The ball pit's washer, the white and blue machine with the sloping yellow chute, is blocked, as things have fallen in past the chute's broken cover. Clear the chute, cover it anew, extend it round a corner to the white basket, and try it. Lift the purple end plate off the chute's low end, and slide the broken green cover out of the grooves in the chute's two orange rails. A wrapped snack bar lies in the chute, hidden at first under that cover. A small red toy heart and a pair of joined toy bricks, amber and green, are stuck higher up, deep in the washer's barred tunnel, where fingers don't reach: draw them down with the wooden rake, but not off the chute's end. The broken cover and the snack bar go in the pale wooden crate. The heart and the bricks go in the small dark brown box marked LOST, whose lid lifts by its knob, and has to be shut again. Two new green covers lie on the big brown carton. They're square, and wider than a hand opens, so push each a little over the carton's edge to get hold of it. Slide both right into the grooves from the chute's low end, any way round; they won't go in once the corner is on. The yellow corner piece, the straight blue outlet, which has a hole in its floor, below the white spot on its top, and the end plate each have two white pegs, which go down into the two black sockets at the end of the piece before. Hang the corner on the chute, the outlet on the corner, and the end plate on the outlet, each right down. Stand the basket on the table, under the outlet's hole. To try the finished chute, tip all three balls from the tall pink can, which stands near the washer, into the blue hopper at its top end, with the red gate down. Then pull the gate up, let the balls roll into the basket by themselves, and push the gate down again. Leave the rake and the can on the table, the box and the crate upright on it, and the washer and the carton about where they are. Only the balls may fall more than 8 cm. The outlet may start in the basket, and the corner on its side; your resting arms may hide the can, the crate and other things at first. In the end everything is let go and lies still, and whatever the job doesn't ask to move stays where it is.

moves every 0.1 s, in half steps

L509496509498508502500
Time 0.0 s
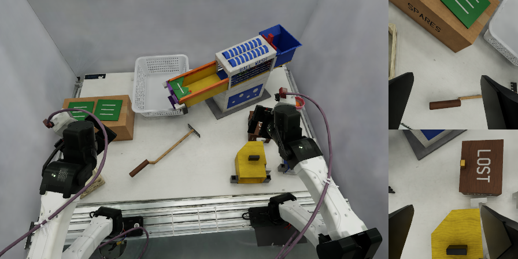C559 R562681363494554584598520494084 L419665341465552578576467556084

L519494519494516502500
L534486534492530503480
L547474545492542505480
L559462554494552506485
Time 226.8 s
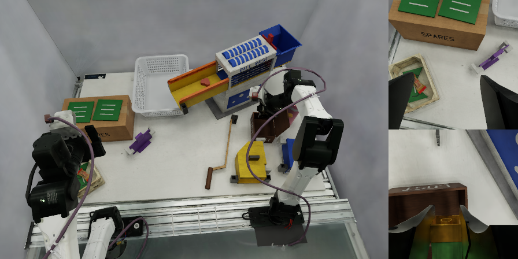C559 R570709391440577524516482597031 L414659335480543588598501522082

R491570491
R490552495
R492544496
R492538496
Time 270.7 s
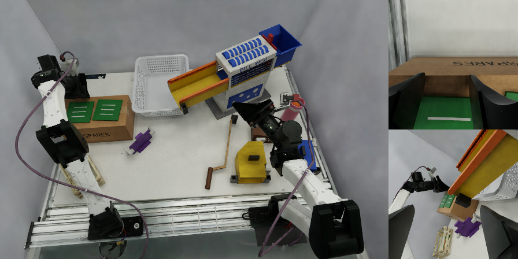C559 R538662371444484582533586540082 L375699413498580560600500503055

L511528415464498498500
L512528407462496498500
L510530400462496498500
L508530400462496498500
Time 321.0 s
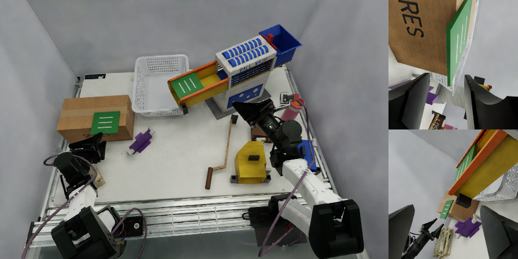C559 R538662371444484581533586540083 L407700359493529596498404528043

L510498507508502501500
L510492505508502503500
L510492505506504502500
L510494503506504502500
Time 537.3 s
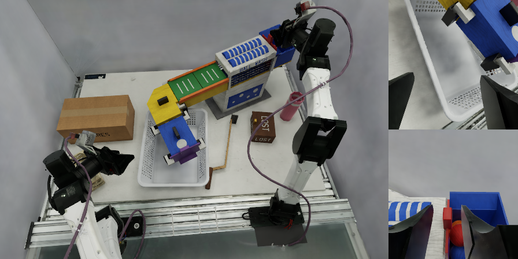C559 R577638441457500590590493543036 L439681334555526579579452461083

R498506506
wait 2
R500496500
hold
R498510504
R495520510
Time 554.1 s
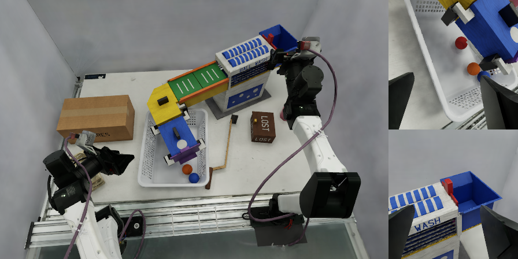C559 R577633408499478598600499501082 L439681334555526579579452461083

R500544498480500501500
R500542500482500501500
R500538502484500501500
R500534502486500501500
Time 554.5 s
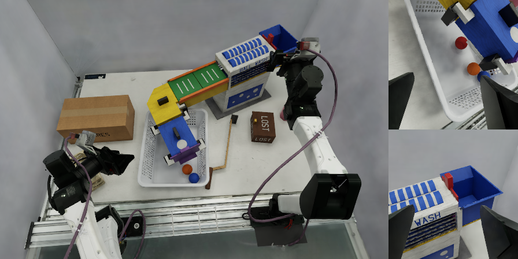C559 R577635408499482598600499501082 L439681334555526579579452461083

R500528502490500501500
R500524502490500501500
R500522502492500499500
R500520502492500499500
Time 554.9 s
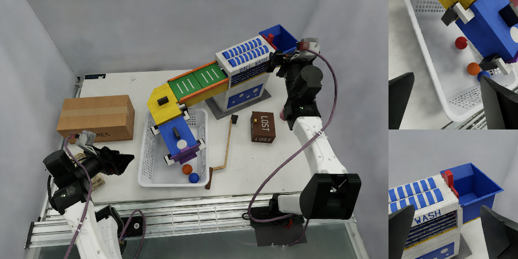C559 R577637408499483599600500501082 L439681334555526579579452461083

R500518502492500499500
R500518502492500499500
R500518502492500499500 L499478514498502502500
R500518502494500500500 L496458528498504502500
R500516502494500500500 L492424560496508504460
R500516502494500500500 L489404583496508506460
R500514502494500500500 L489400608496506506460
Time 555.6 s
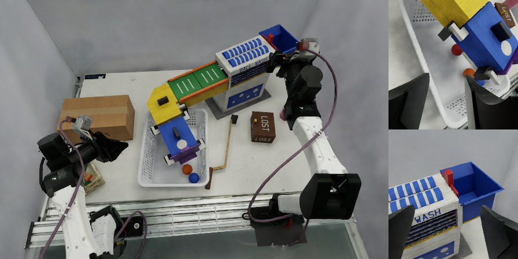C559 R577637408499484599600500501082 L439670343560529575576451458043

R500514502 L491406618496504506460
R500514502 L497428612498500506460
R500512502 L502436600501500508475
R500512502 L504446592503498508500
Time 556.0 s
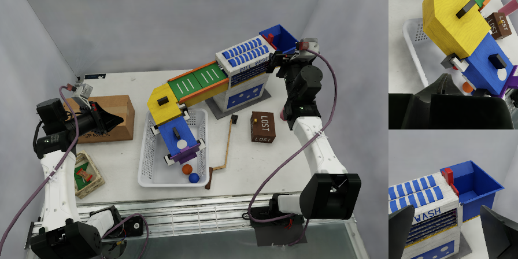C559 R577638408499485599600500501082 L438661360562533571575449458000

R500510502 L502460566504498506500
R500508500 L506466570504498506500
R500508502 L511470575504498504500
R500508502 L516462589504500504500
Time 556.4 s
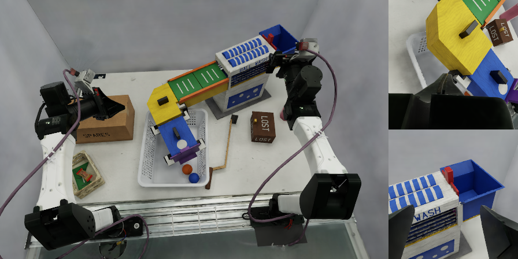C559 R577638408499485599600500501082 L439658368562534570575449458000

R500508502 L513470573506500504500
R500508500 L515474573506500504500
R500508500 L521476573506500504500
R500508500 L530470590508500504500
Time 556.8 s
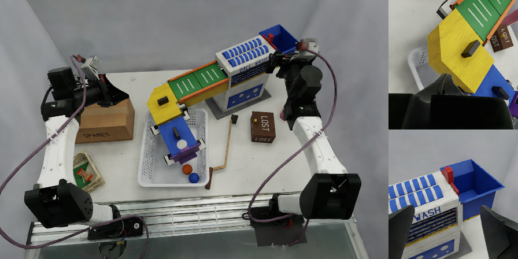C559 R577638408499485599600500501082 L442656381564535569575449457000

R500506502 L525476574506500504500
R500506500 L528484572506498504500
R500506500 L530486572506498504500
R500506502 L539482585508498504500
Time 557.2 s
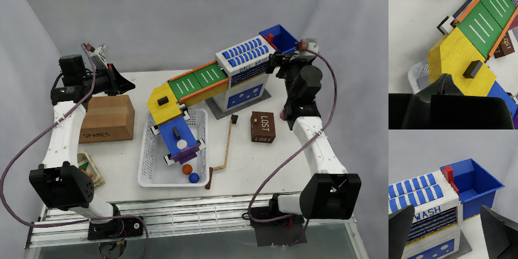C559 R577638408499486599600500501082 L447655391564537567574449456000

R500504502 L534486570508500504500
R500504500 L538494569506498502500
R500504500 L540496569506498502500
R500504500 L549492581508498503500
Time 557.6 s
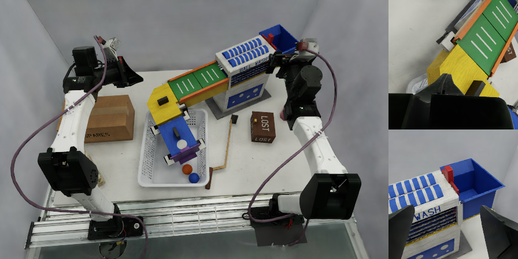C559 R577638408499486599600500501082 L452657401565538566574449456000

R500504502 L540492567510498503500
R500504502 L548504561508500503500
L548508557508498503500
L554504564510498503500
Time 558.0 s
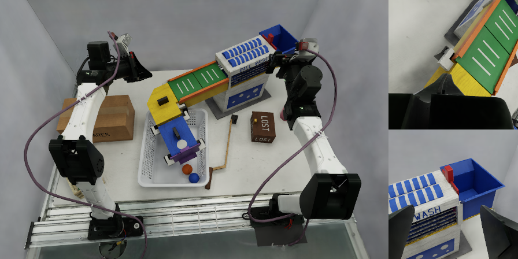C559 R577638408499486599600500501082 L459661409566539564574449455000

R500504502 L545502557510498503500
L544508541510498501500
L536504530510496501500
L532502526512496501500
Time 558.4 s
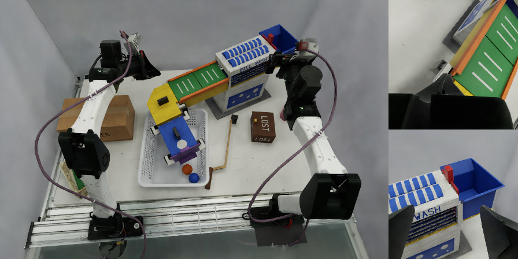C559 R577638408499486599600500501082 L466664414567538564573450454000

L528510526510496501500
L525520524506498500500
L523524519
L519524513
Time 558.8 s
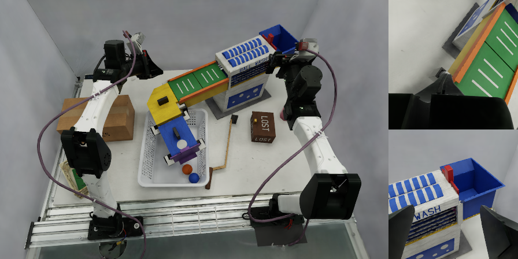C559 R577638408499486599600500501082 L468665416567537565573450453000

L517524509
L518522505
L518518503506498502500
L516510503506498502500
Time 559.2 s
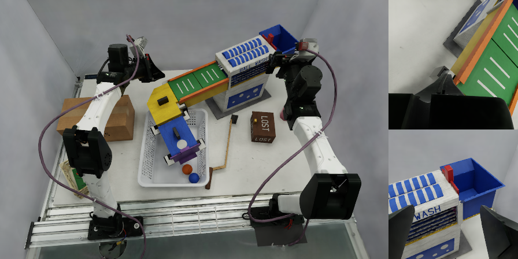C559 R577638408499486599600500501082 L470670416567538564573450454000

L512498503508498503500
L510486505510498501500
L508484504510498501500
L508486503508498501500
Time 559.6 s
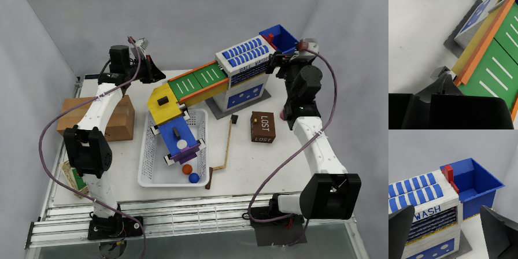C559 R577638408499486599600500501082 L470671416567538564573450454000

L508486501508498501500
L508486501508498501500
L508486501508498501500
L508484501508498501500
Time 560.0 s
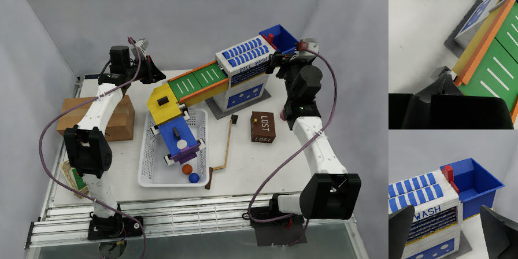C559 R577638408499486599600500501082 L470672416567538564573450454000

L508482501508498503500
L508482501508498503500
L506482500506498500500
L506482500506498500500
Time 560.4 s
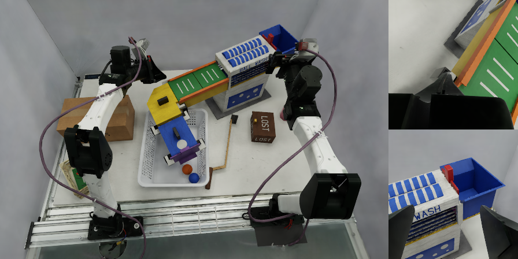C559 R577639408499486599600500501082 L470672416566538565574450454000

L504482500506498500500
L504482500506498500500
L504482500506498500500
L504482498506498500500
L504482498508498501500
L504482498508500501500
L504482498506500500500
L504478498508500501500
L506478498506500500500
L506478498508500501500
L506478498506500500500
L504478498506500500500
L504478498506500500500
L506478498506500500500
L506478498506500500500
L506478498506500500500
L504478498506500500500
L506478498506500500500
L504478498506500500500
L504478498506500500500
L504478498506500500500
L504478498506500500500
L504478498506500500500
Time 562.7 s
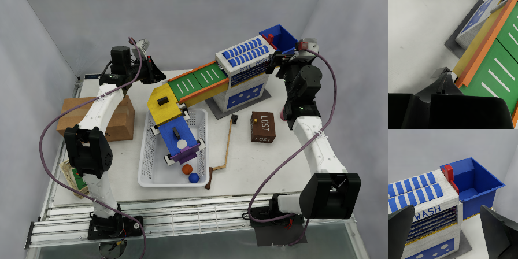C559 R577639408499487599600500501082 L471672416566538565574450454000

L504478498506500500500
L502478498506498500500
L500480500506498500500
L498480500506498500500
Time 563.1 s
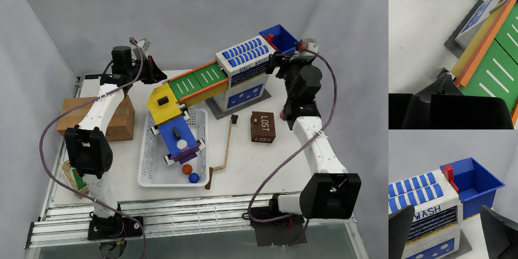C559 R577639408499487599600500501082 L471672416566538565574451454000

L498482500
L498484500
L498486500
L500486500
L500486500
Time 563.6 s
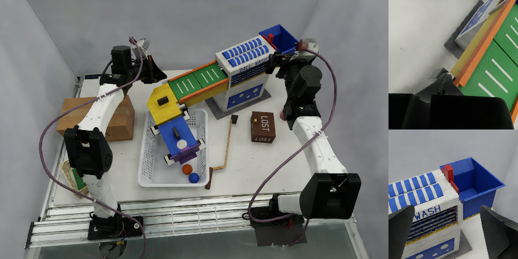C559 R577639408499487599600500501082 L471671416565538566574451454000

L500488500
L500490502
L500490502
L500490502
L500490500
L500490502
L500490502
L500490500
L500490500
L500490500
L500490500
L500492502
L500492502
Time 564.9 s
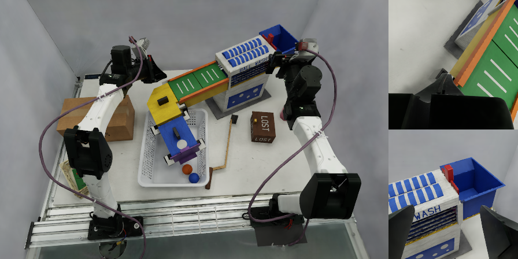C559 R577639408499487599600500501082 L471670416565537566574451454000

L500494502
L500496500
L500496500
L500496500
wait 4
L500510500
L500522498
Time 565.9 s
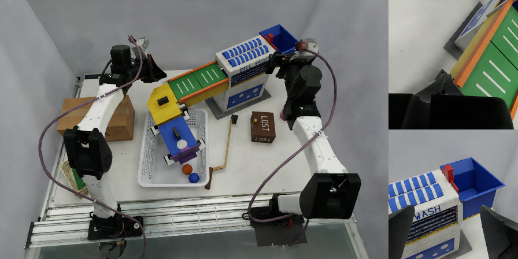C559 R577639408499487599600500501082 L471669416565536566574452453000

L500534496498500500500
L501550492492500501500
L499564492486500503500
L499568492482500503500
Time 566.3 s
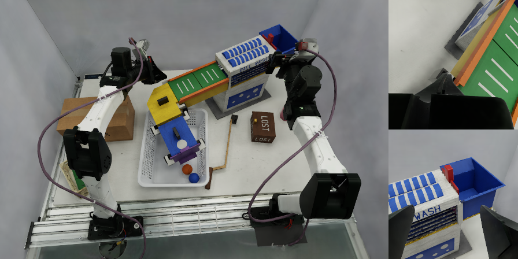C559 R577639408499487599600500501082 L471671416565536567574452453000

L496564494484498503500
L497568492482498503500
L497572492480498505500
L497570492482500505500
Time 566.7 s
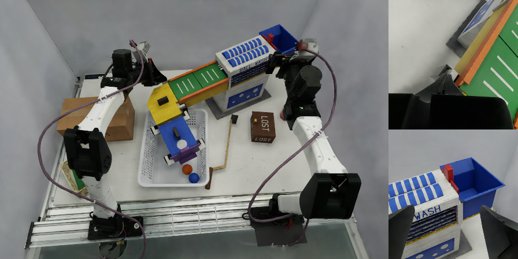C559 R577639408499487599600500501082 L471674415564538566575452455000

L497568492482500503500
L497574490480500505500
L497580490478500505500
L497586488476500504500
